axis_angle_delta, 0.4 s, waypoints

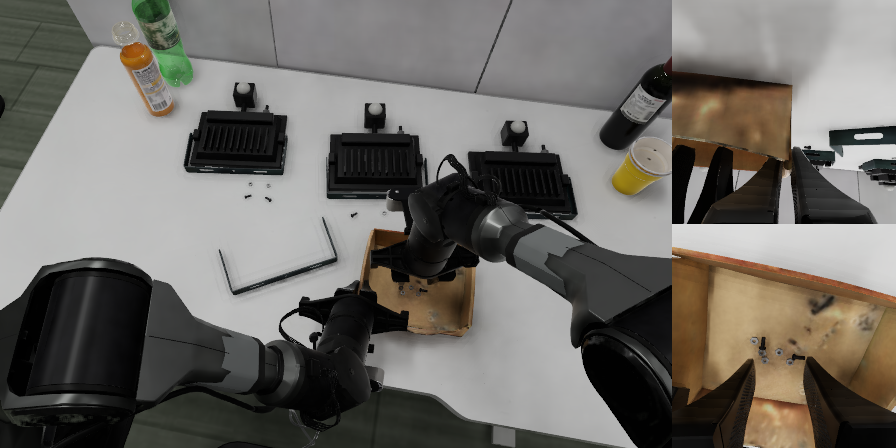R 280 -97 49, 1 0 -100, 19 -98 0, 36. L 240 -20 50, 73 -4 -68, -2 100 -8, 6. Camera 13 -28 705, 45 9 -89, 19 -98 0

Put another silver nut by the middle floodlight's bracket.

right position: -0.1 0.0 -0.2; rotation: -0.55 0.24 0.80 1.0; gripper: 3.6
left position: 0.0 0.0 0.0; rotation: 0.61 -0.78 -0.12 0.1; gripper: 0.3
